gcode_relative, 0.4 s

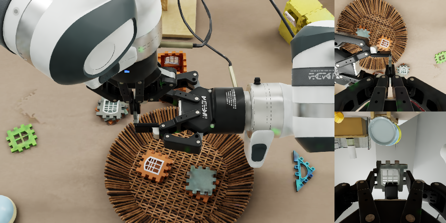R 389 60 186, -5 100 -1, -100 -5 0, 54. L 387 67 210, 1 -1 -100, -5 100 -1, 6. Camera -7 2 867, 50 2 -86, 4 -100 0

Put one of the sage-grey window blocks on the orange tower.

T1 G91 G1 X0.2 Y-0.1 Z-0.1 A0.4 B0.0 C0.1 S72.0
T2 G91 G1 X0.1 Y-0.1 Z0.2 A0.0 B0.0 C0.1 S0.1
